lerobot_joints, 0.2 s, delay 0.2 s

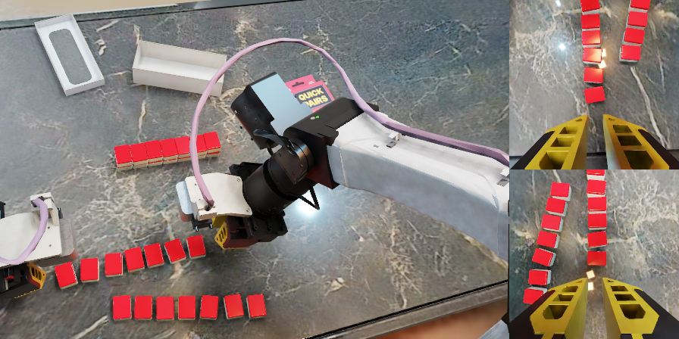R joints 33 101 63 -43 -26 -66, 244 -66 63, -12 45 -88, 98 20 -2, 15. L joints -21 75 38 -38 24 56, 200 162 65, 8 -47 -88, -98 -17 1, 15. Camera 3 15 693, 45 -18 -87, -9 -98 16
{"right_j1.pos": 33.0, "right_j2.pos": 100.7, "right_j3.pos": 63.3, "right_j4.pos": -42.9, "right_j5.pos": -26.4, "right_j6.pos": -66.4, "right_grip.pos": 16, "left_j1.pos": -20.8, "left_j2.pos": 74.6, "left_j3.pos": 37.9, "left_j4.pos": -38.2, "left_j5.pos": 24.4, "left_j6.pos": 55.9, "left_grip.pos": 16}

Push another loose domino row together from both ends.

{"right_j1.pos": 33.0, "right_j2.pos": 100.3, "right_j3.pos": 63.3, "right_j4.pos": -42.8, "right_j5.pos": -25.7, "right_j6.pos": -66.3, "right_grip.pos": 15, "left_j1.pos": -20.7, "left_j2.pos": 74.2, "left_j3.pos": 37.7, "left_j4.pos": -38.8, "left_j5.pos": 23.7, "left_j6.pos": 55.7, "left_grip.pos": 15}
